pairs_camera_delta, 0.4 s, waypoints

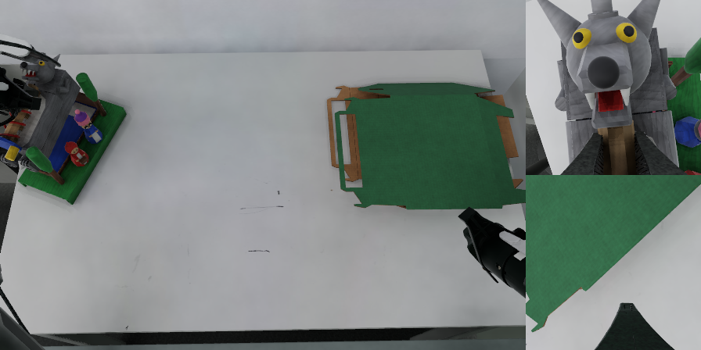R 310 85 697, -7 -25 97, 68 69 23, 0. L -417 -142 830, 19 -11 97, 94 30 -15, 19. Camera 850, -1 -42 -91

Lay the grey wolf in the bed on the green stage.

R: position x=-5 y=-6 z=+7 rotation rx=-0.3 ry=-1.8 rz=+0.8 | L: position x=+3 y=-7 z=-5 rotation rx=+1.9 ry=+0.7 rz=-0.9 grip=-19
